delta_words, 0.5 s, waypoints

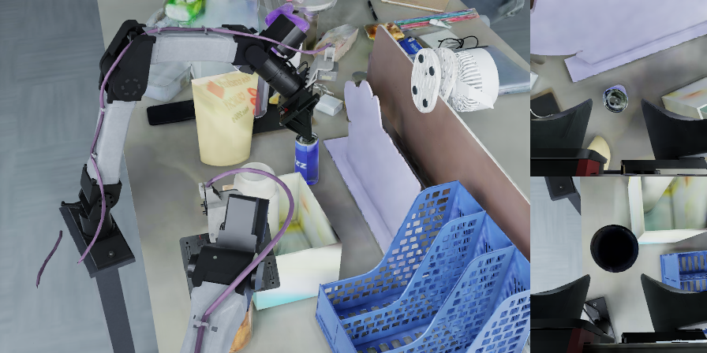R -58 824 714, -17 67 72, 97 -2 24, 86. L 98 871 1216, 72 70 -7, -9 0 -100, 82. Camera 1034, 0 65 76, 100 0 0

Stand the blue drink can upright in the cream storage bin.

R left 1 down 2 near 1 tipaway 0 open 1 L left 8 down 68 away 2 tipnear 1 tipleft 1 close 1
